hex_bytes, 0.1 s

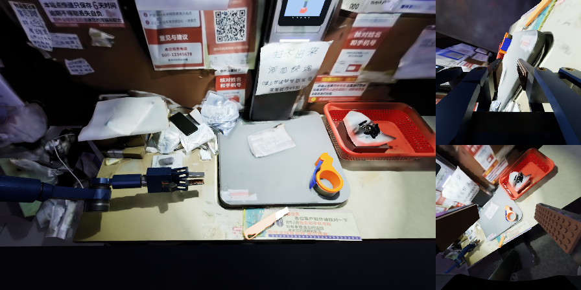R 507 221 230, 0 82 57, 78 35 -51, 75. L -61 667 354, 98 14 12, -9 94 -34, 24. Base. Head 0 53. Camera 760, 0 80 60, 100 0 0

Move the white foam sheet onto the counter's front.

8008008008008008000117387F15F08F57297BBAC2800800800800800
